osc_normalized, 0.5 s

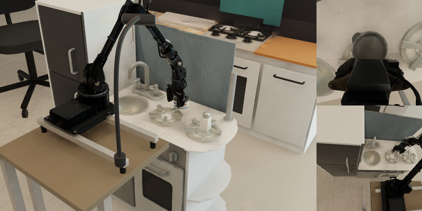R 300 -122 71, -1 0 -100, -29 -96 0, 54. Camera -673 -779 732, 69 52 -50, 60 -80 0

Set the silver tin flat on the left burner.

[-0.288, 0.078, -0.022, -0.002, 0.003, 0.546, -0.55]
